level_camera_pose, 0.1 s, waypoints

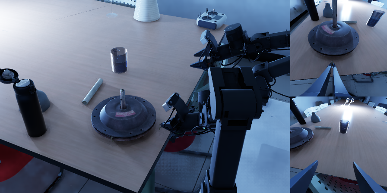R 205 599 1055, -86 43 26, 29 0 96, 86. L 66 672 743, -75 49 44, 51 0 86, 5. Camera 734, 0 60 80, 100 0 0
R551650514414543526529500596086 L516668436425549544551500586005

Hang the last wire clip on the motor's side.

R552649515415544529533501595087 L513670436424550542550502587000
